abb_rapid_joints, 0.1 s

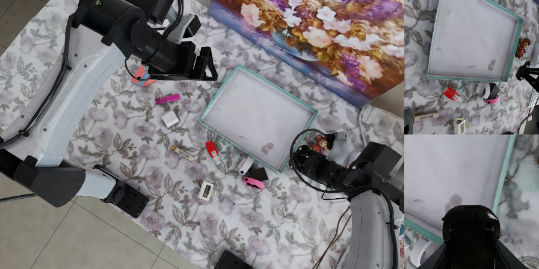R joints -5 103 70 -47 -32 -10, 360 -175 88, 18 51 -84, 18 -86 -49, 35. L joints 3 95 99 -77 29 -19, 351 164 261, 28 -47 -84, 21 -82 53, 98. Camera 161 21 769, 16 11 -98, 53 -85 -1
T_ROB_R: MoveAbsJ [-5.3,103.3,69.8,-47.4,-32.2,-10.2], vmax, fine, tool0;
T_ROB_R: g_MoveTo 34.6;
T_ROB_L: MoveAbsJ [2.8,95.1,99.3,-77.3,29.1,-18.6], vmax, fine, tool0;
T_ROB_L: g_MoveTo 98.2;

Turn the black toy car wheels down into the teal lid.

T_ROB_R: MoveAbsJ [-5.5,99.1,65.0,-36.7,-47.5,-4.7], vmax, fine, tool0;
T_ROB_R: g_MoveTo 0.0;
T_ROB_L: MoveAbsJ [0.1,100.8,102.2,-76.0,38.4,-29.8], vmax, fine, tool0;
